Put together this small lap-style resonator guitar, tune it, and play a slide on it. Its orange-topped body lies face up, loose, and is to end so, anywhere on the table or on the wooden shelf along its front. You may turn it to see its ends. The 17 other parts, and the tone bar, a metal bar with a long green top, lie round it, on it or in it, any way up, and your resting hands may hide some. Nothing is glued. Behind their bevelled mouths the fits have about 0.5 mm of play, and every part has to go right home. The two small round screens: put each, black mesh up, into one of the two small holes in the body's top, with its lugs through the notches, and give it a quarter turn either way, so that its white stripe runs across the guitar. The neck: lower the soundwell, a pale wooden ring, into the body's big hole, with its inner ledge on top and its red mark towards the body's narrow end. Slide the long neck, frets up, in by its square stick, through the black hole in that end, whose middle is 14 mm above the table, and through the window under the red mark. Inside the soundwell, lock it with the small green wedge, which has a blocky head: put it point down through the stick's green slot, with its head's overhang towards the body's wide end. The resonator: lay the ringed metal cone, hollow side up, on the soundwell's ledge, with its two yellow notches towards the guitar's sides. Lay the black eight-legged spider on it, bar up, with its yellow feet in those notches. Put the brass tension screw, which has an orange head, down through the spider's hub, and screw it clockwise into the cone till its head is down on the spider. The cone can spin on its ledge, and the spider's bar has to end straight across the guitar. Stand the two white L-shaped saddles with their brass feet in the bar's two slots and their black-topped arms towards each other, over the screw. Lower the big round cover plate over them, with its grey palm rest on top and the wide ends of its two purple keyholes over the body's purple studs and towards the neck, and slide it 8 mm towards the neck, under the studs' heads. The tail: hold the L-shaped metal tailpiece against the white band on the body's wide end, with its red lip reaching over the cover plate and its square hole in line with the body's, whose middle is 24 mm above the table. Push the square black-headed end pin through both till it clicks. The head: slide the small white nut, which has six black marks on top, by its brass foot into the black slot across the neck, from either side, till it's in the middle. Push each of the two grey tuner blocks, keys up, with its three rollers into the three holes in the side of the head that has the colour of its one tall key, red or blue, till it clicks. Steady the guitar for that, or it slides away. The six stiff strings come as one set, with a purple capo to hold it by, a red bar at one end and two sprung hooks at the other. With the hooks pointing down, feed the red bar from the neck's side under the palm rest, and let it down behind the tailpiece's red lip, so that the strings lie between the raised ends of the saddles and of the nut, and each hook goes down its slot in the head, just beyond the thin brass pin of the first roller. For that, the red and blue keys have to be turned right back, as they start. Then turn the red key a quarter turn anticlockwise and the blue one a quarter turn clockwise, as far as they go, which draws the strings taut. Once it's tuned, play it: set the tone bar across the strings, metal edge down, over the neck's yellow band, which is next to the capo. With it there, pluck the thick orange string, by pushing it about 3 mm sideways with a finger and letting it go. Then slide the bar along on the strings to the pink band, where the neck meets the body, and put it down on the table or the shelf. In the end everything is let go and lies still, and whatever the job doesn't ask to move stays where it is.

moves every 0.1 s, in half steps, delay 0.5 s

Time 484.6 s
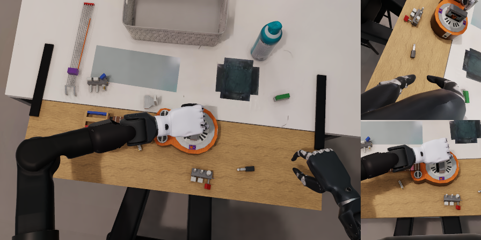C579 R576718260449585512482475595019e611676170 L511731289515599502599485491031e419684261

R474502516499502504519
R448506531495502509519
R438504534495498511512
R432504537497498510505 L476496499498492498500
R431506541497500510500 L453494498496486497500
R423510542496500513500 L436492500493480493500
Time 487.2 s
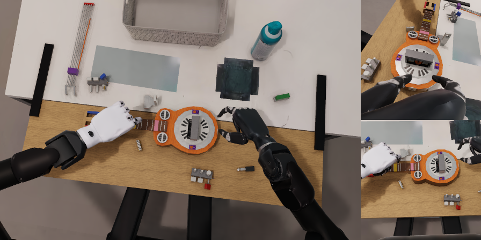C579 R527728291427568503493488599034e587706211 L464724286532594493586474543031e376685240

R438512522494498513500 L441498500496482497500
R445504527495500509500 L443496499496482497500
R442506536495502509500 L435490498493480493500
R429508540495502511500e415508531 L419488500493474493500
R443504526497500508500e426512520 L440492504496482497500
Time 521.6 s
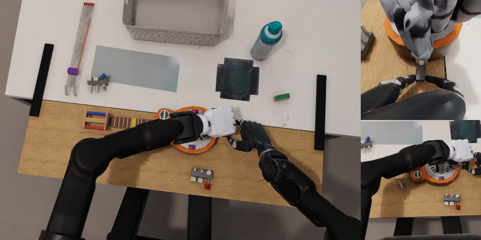C579 R539755287430571502506503600014e592687217 L531741286495597478600507507015e450682260

L500500500498500500518
L498500502500498500513
hold
hold
hold
hold
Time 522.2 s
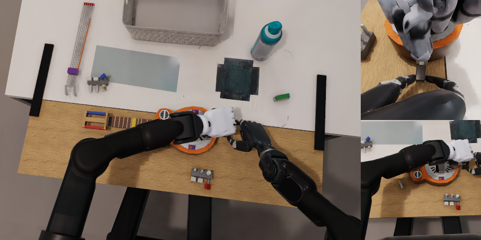C579 R539755287430571501505504600014e592686218 L531741286495597478600506507019e450682260

L500492502
L500484502
L503466504
L503448508
L503458508
L501478506
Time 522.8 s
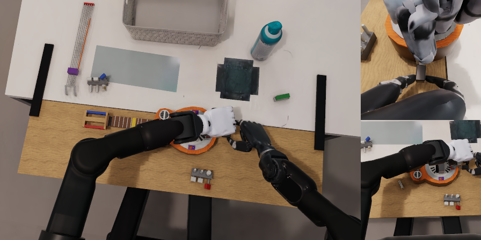C579 R538755286430571501505504600014e592686218 L530741286495597478600507507024e450681260

L500494500
hold
hold
L476478499502498498533
L451458498503492494533
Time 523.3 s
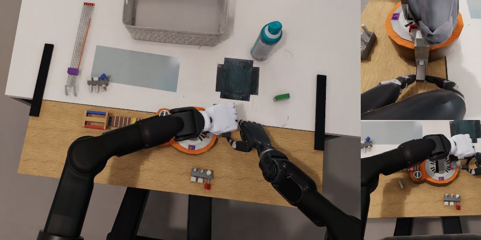C579 R538755286430571501505504600014e592686218 L531733287496597478599506508024e449677261

L428462505505488491518
L420474508505488491505
L426488506503490492500
L426496502503490492500
L422500502505488491500
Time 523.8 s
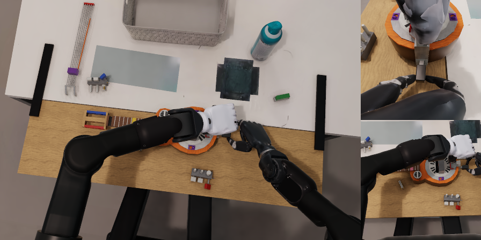C579 R538755286430571501505504600014e592686218 L529732286496597478600506508046e446676262

L424500502505490491500
L424502504503490492500
L422502502503488492500
L426502504503488492500e418524476
L426508504505488491500e420532472
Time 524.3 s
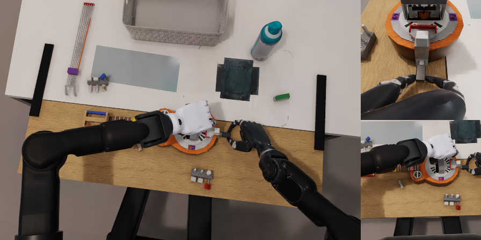C579 R538755286430571501505504600014e592686218 L512727286504598481599499517054e425674263

L424516502503488490500
L425522500501488492500
L442536502503490494500
L460544501503490494500
L469548498501492496500e473556475
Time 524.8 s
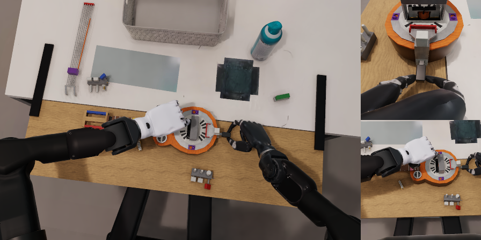C579 R538755286430571501505504600014e592686218 L495726287513598485596491525054e407676259

L477542497499494496500e479554477
L486528498499494496500
L492524497
L496520501
L496518503
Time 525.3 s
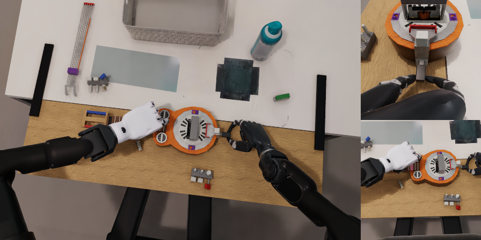C579 R538755286430571501505504600014e592686218 L481733287520598490593484532054e394683253

L497516504502498498500e496534486
L498518502e496538486
L500520500
L500520498
L500510500
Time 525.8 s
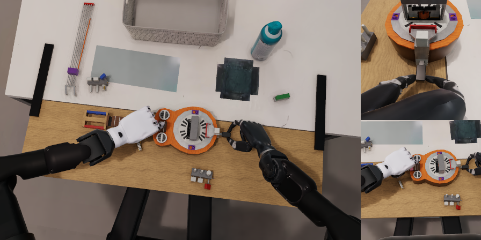C579 R538755286430571501505504600014e592686218 L479739286521597490593483534054e391690250

L502504500
hold
hold
L503506504
L503512504502500498500
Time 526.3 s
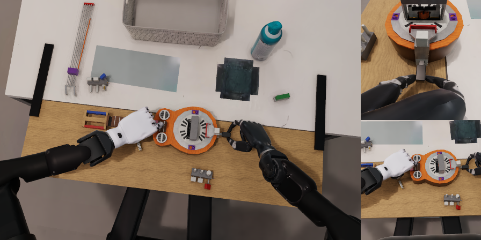C579 R538755286430571501505504600014e592686218 L478743286522597490592483535055e391695248

L502512502
L502512500
L495520495496500503500e500526488
L490530487493500507500e498530486
L487540479489498508500
L483550476487498510500
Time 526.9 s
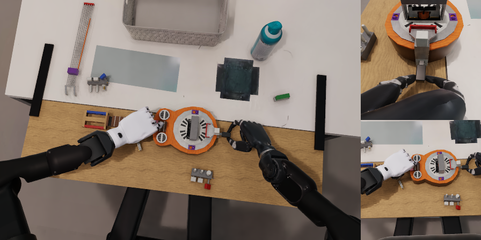C579 R538755286430571501505504600014e592686218 L478744287523597491592482535055e391696247

L480556472487500512500
L480556474488500514500
L478560471486500514500
L476566469484500516500e498528484
L473570465484500516500e498532482
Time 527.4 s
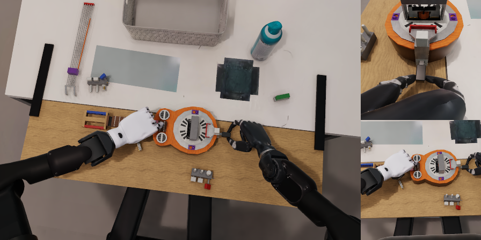C579 R538755286430571501505504600014e592686218 L478745287523597491592481536055e391700246

L473574463482500516500
L471578461480500519500
L469582460481502521500
L469584460481502521500
L469582460481500521500
L469582460481500521500e498526486
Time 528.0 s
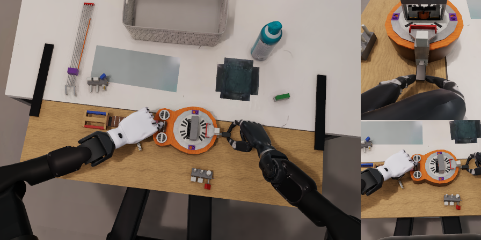C579 R538755286430571501505504600014e592686218 L478745287524597491591481536055e391702245

L469582460481500521500e498526486
L469582460480500519500
L469582460480502519500
L469582460481502521500
L469582460481500521500
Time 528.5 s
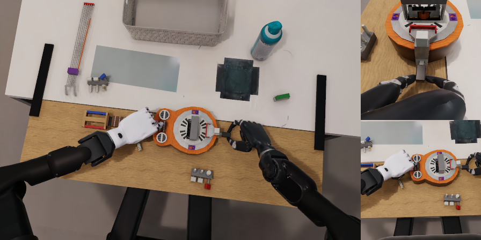C579 R538755286430571501505504600014e592686218 L478745287524597491591481536055e391702245

L469582460481500521500
R490498499498498502490 L469582460481500521500
R480498501 L469582460481500521500
R476496501499496504490 L469582460481500521500
R478496499 L469582460481500521500
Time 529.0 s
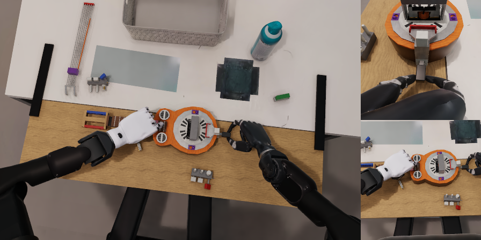C579 R538755286430571501505504600014e591686218 L478745287524597491591481536055e391703244

R478496499 L469582460481500521500
R476496499502498502490e490490513 L469582460481500521500
R470494500e488488518 L469582460481500521500
R466492500503494504490 L469582460481500521500
R466494498503494506490 L469582460481500521500
R471494498501494506490 L469582460481500521500
R471494498501494506490 L469582460481500521500
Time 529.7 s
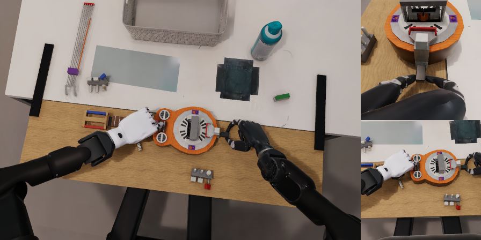C579 R537755287429571500505505600014e591686219 L478745287524597491591481536055e391703244

R471494498501494506490 L469582460481500521500
R472492500501494506490 L469582460481500521500
R471492498501494506490 L469582460481500521500
R472492500503496506490 L469582460481500521500
R472492500503496504490 L469582460481500521500
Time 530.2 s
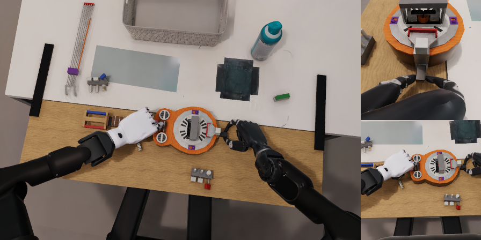C579 R536755287430571501505504600014e590685220 L478745287524597491591481536055e391703244

R471494498501494504490 L469582460481500521500
R471494498501494506490 L469582460481500521500
R471494498501494506490 L469582460481500521500
R465492496501494506490 L469582460481500521500
R461490495501492508490 L469582460481500521500
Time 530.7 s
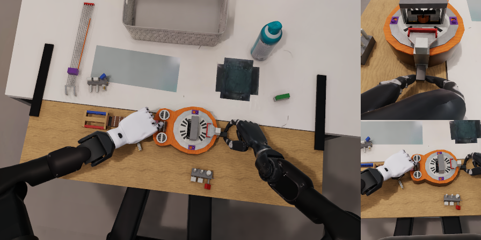C579 R536755287429571501505504600014e590685220 L478745287524597491591481536055e391703244

R455490494501492510490 L469582460481500521500
R455490492501490510490 L469582460481500521500
R455490492501490510490e488496514 L469582460481500521500
R455490492501490510490e488496514 L469582460481500521500
R455488494501490508490 L469582460481500521500
R455488494501492508490 L469582460481500521500
R455488494501492508490 L469582460481502521500
R455490492499490508490 L469582460481500521500
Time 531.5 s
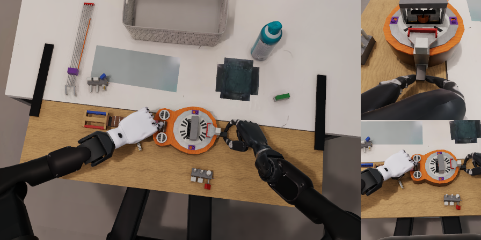C579 R536755287429571501505504600014e590685220 L478745287524597491591481536055e391703244

R455490492499490508490 L469582460481500521500
R455488494501490510490 L469582460481500521500
R463492493501492508491 L469582460481500521500
R471496492499494506491 L469582460481502521500
R475498491499494504491 L469582460481502521500
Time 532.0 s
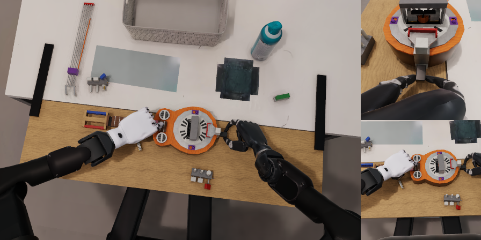C579 R536755287429571501505504600014e589683221 L478745287524597491591481536055e391703244

R479500491 L469582460481500521500
R483502492498496502491 L469582460481500521500
R489504491e493490509 L469582460481500521500
R493506491498498500491e493488509 L469582460481500521500
R493504493 L469582460481500521500
R491504493 L469582460481500521500
R491504493 L469582460481500521500
R491504493 L469582460481500521500
R491504493 L469582460481500521500
R491504493 L469582460481500521500
R491504493 L469582460481500521500
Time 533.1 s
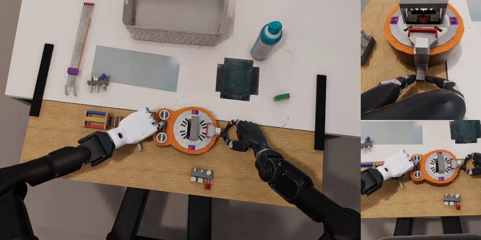C579 R536755287429571501505504600014e589682222 L478745287524597491591481536055e391703244

R493502493 L469582460481500521500
R493504493 L469582460481500521500
R499504496498500500491 L469582460481500521500
R504504497498500498491 L469582460481500521500
R508504499499502496491 L469582460481500521500
R514506500 L469582460481502521500
R516506502 L469582460481500521500
R516504502e499490504 L469582460481500521500
R516504502e499490504 L469582460481500521500
R514504502 L469582460481500521500
R514504502 L469582460481500521500
R514504502 L469582460481502521500
R512504502 L469582460481502521500
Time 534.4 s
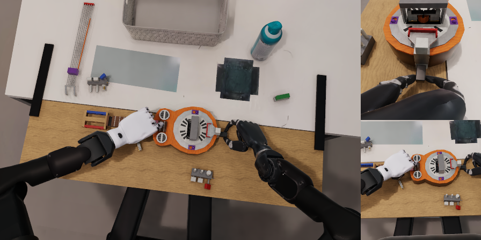C579 R536755287429571501505504600014e589682222 L478745287524597491591481536055e391703244

R510502501 L469582460481500521500
R508504501 L469582460481500521500
R506504501 L469582460481500521500
R506502501 L469582460481500521500
R506502501 L469582460481500521500
R504502499 L469582460481500521500
R504502499 L469582460481500521500
R504502499 L469582460481500521500
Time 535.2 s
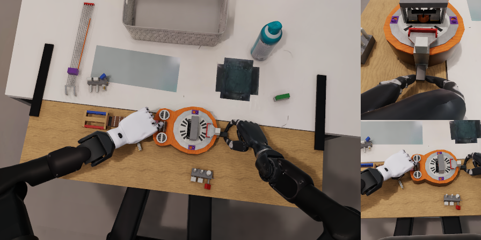C579 R536755287430571501505504600014e588680223 L478745287524597491591481536055e391703244

R504502499 L469582460481500521500
R504502499 L469582460481500521500
L469582460481500521500
L469582460481500521500
L469582460481500521500
L469582460481500521500
L469582460481500521500
R496500501 L469582460481500521500
R492500499 L469582460481502521500
R486498498 L469582460481500521500
R482496498 L469582460481500521500
R482496498 L469582460481500521500
R484496498e489490511 L469582460481502521500
R484496498e489490511 L469582460481502521500
R484496500 L469582460481500521500
R484496500 L469582460481500521500
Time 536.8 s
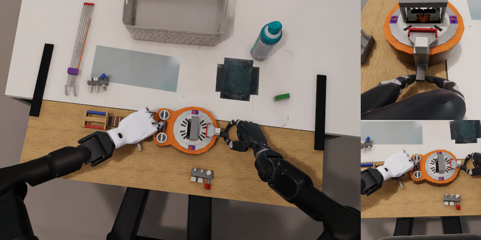C579 R536755287431572501506504600014e588680223 L478745287524597491591481536056e391703244

R484496500 L469582460481500521500
R484496498 L469582460481500521500
R484496500 L469582460481500521500
R484496500 L469582460481500521500
R474492499501496506490 L469582460481500521500
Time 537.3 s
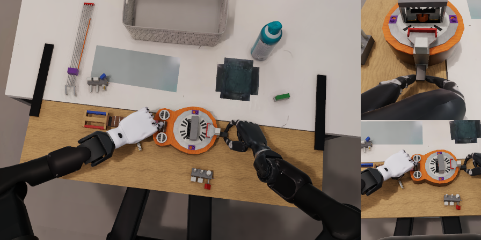C579 R536755287432573502507504600014e587678224 L478745287524597491591481536056e391703244

R466486500503496508490 L469582460481500521500
R462484501503494508490 L469582460481500521500
R462484503503494508490 L469582460481500521500
R458484501501492510490 L469582460481502521500
R454482500501492510490 L469582460481500521500
R450480501504492512490e484492516 L469582460481500521500
R446478501504490512490e482490518 L469582460481500521500
R444476501504488512490 L469582460481500521500
R444476501504490514490 L469582460481500521500
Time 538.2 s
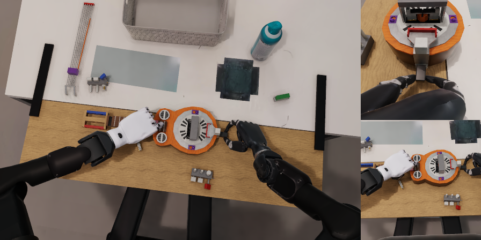C579 R536755287432573502507504600014e587678224 L478745287524597491591481536056e391703244

R444476501504490514490 L469582460481502521500
R446478501504490514490 L469582460481502521500
R446478501504490514490 L469582460481500521500
R446476501504490514490 L469582460481500521500
R444476501504490514491 L469582460481500521500
R446476501504490514491 L469582460480500519500
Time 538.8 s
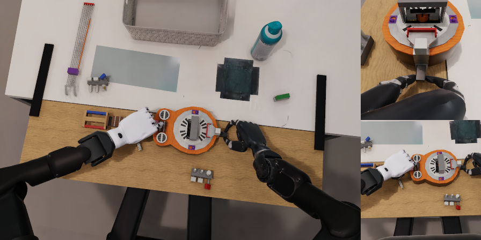C579 R536755287432573502507504600014e586677225 L478745287524597491591481536056e391703244

R446476501504490514491 L469582460481500521500
R455478498504490512491 L469582460481500521500
R461480497504490512491 L469582460481500521500
R467482494502492514491 L469582460481500521500
R469482494502492512491 L469582460481500521500
R473484493502492512491 L469582460481500521500
R479484493501492510491 L469582460481500521500
R485486492501492510491 L469582460481500521500
R487486492501494508491 L469582460481500521500
R483486494501494508491 L469582460481500521500
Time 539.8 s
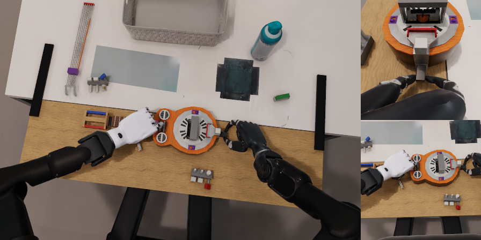C579 R536755287431572502507503600014e586677225 L478745287524597491591481536056e391703244

R481484496503496508491 L469582460481500521500
R482484498503496508491 L469582460481500521500
R482484498503496508491 L469582462481500521500
R482484498501496508491 L469582462481500521500
R482484498501496508491 L469582460481500521500
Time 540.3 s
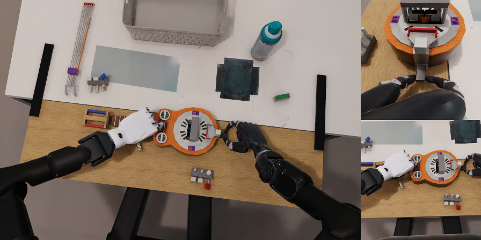C579 R536755286429571501504504600014e587678225 L478745287524597490591481536056e391703244

R484486498501496506491 L469582460481500521500
R484488500503496506491 L467582462481500521500
R484488502503496504491 L467582462481500521500
R486488504 L467582462481500521500
R489488506 L467582462481500521500
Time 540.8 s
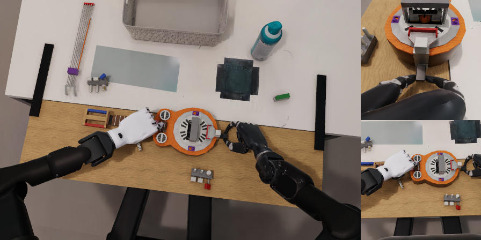C579 R536755285429570501504504600014e587678224 L478745287524597490591481536056e391704244

R491490505503498504519 L467582462481500521500
R491490505503498504519 L467582462481500521500
R490490503502500502514 L467582462481500521500
R518516500497504492500 L467582462481500521500
R520520497497504494500 L467582462481500521500
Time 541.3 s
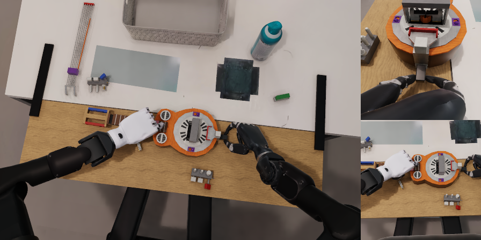C579 R536755284428570500504504600014e588678224 L478745287524597490592481536056e391704244

R518516498497504494500 L467582462481500521500
R511514494 L467582462481500521500
R516506496 L467582462481500521500
R520500497 L467582462481500521500
R524496497 L467582462481500521500
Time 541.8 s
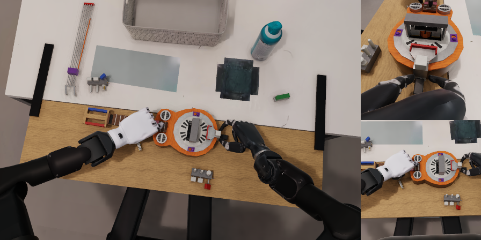C579 R532751286426567500501501600023e587677224 L478745287524597490592481536056e391704244

R526494497 L467582462481500521500
R524494497 L467582462481500521500
R522496497 L467582462481500521500
R520494499 L467582462481500521500
R518496500 L467582462481500521500
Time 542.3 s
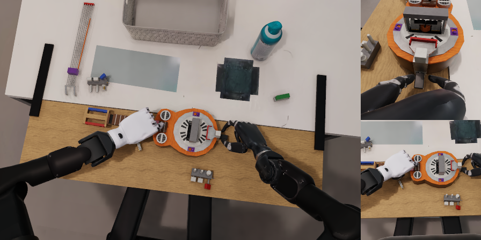C579 R534752285427568499502503600023e588677224 L478745287524597490592481536056e391704244

R518496500 L467582462481500521500
R512498498 L467582462481500521500
R508498499 L467582462481500521500
L467582462481500521500
L467582462481500521500
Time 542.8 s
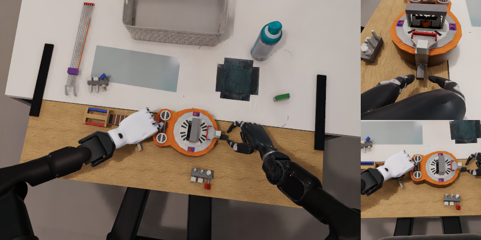C579 R538751285427568500502503600023e590676222 L478745287524597490592481536056e391704244

L467582462481500521500
L467582462481500521500
L467582462481500521500
L467582462481500521500
L472564471486500516500
L478546483489498511500
L480538488493498511500
L483528494495498509500
L483520492495498509500
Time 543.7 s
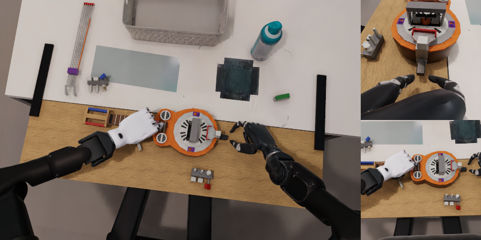C579 R540751284427568500502503600023e591675221 L478745287524597490592481536056e391704244

L485514492493498509500e495508493
L485502492495498507500e493504495
L487490494495500505500
L489492495
L494496501
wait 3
L498476498506500503466
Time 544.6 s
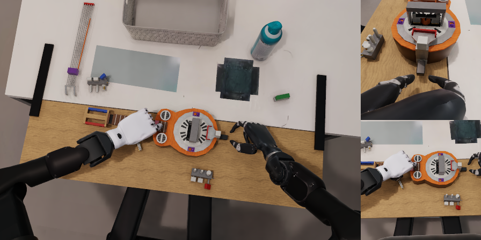C579 R540751284427568500502503600023e591675221 L477744286520597487592486537056e390703244

L494454499513500506466
L495458491527500509485
L494476483536498513500e492518485
L496496466534500516500e499540478
L499510458530500512500
L500512458530500512500
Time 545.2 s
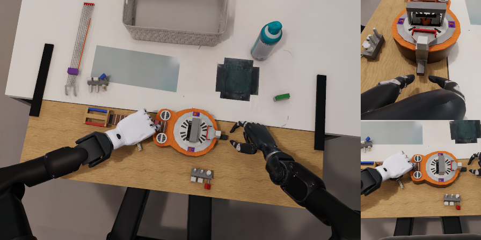C579 R540751284427568500502503600023e591675221 L476743285518598488592488536033e390703244

L499514458530500514500
L501516460530502514500e509566462
L501518460530502514500e512578450
L499526460528498512500
L499530460526500513500
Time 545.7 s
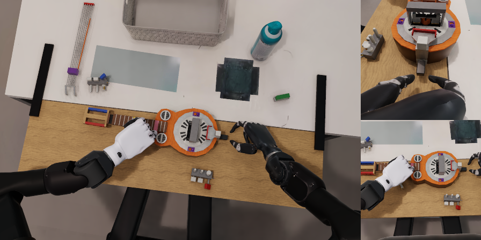C579 R540751284427568500502503600023e591675221 L473738281504598520593489534024e388706241

L501534464528502514500
L500536470528500514500e511570430
L500540472528500514500e512572424
L497546476528498514500
L497546480526498515500
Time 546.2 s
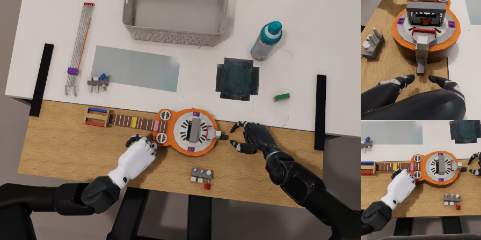C579 R540751284427568500502503600023e591675221 L472740275491587549594492532024e390718233

L498542484522500513500
L500532486517500510500e506530455
L499524494511500507500e507526461
L498522500509498505500
L495518505509498505500
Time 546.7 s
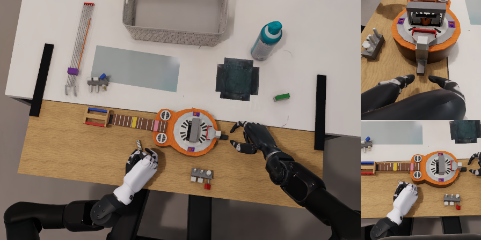C579 R540751284427568500502503600023e591675221 L471746270480566572595496530024e392730221

L497516506510498503500
L499514504508500503500
L500510502
Le502508486
Le502508486
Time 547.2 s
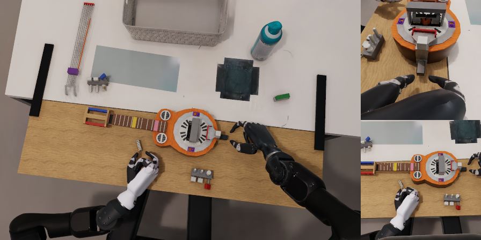C579 R540751284427568500502503600023e591675221 L471752269475554581596500529024e394736213

hold
hold
hold
hold
hold
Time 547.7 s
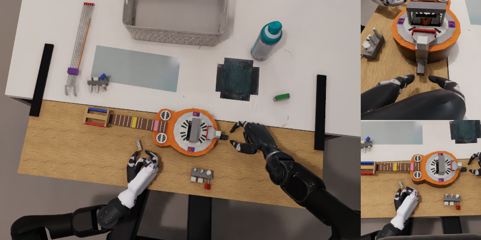C579 R540751284427568500502503600023e591675221 L470754270474550583596500530024e394737212

hold
hold
L497504510
L494506517
L491506521
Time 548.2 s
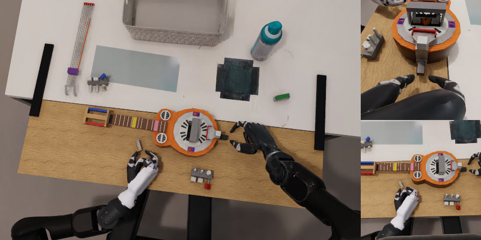C579 R540751284427568500502503600023e591675221 L471754270475550583596500530024e395737211

L492504519
L492506517e503506490
L492506515e504510483
L490508513
L495510509
L499508506
L499504504
